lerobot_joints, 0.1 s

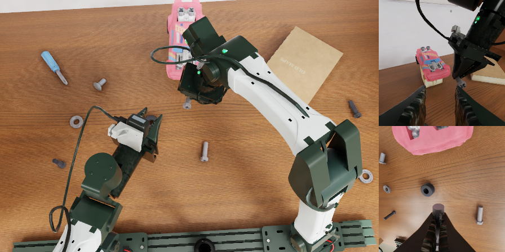R joints 31 112 99 -60 -14 49, 356 17 167, 13 35 -93, -25 -89 -38, 10. L joints -23 45 13 27 6 1, 279 107 224, 87 -49 -9, -49 -87 0, 36. Camera 16 28 886, 33 -1 -94, -5 -100 -1
{"right_j1.pos": 30.7, "right_j2.pos": 112.2, "right_j3.pos": 99.4, "right_j4.pos": -60.1, "right_j5.pos": -14.3, "right_j6.pos": 49.3, "right_grip.pos": 11, "left_j1.pos": -23.4, "left_j2.pos": 45.0, "left_j3.pos": 12.5, "left_j4.pos": 26.7, "left_j5.pos": 6.1, "left_j6.pos": 0.7, "left_grip.pos": 39}

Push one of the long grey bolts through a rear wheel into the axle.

{"right_j1.pos": 32.0, "right_j2.pos": 112.9, "right_j3.pos": 104.9, "right_j4.pos": -61.6, "right_j5.pos": -17.2, "right_j6.pos": 60.0, "right_grip.pos": 4, "left_j1.pos": -23.4, "left_j2.pos": 45.0, "left_j3.pos": 12.5, "left_j4.pos": 26.7, "left_j5.pos": 6.1, "left_j6.pos": 0.7, "left_grip.pos": 38}
